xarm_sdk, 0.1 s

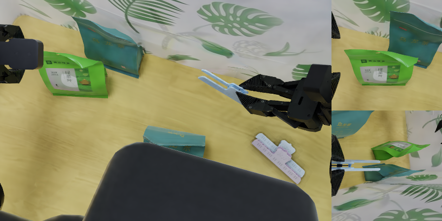R 353 -58 281, 9 79 -60, 99 -12 -1, 13. L 290 398 266, 33 -3 -94, -92 -25 -31, 51. Camera 110 25 1078, 19 6 -98, 31 -95 0
right.set_servo_cartesian([352.5, -58.4, 280.7, -179.3, -53.0, 82.5])
right.set_gripper_position(114)
left.set_servo_cartesian([289.7, 397.7, 266.5, -161.6, -6.2, -76.7])
left.set_gripper_position(458)

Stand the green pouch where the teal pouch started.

right.set_servo_cartesian([352.6, -58.5, 280.4, -179.2, -52.9, 82.5])
right.set_gripper_position(0)
left.set_servo_cartesian([302.1, 399.6, 245.3, -165.7, -8.8, -76.7])
left.set_gripper_position(334)
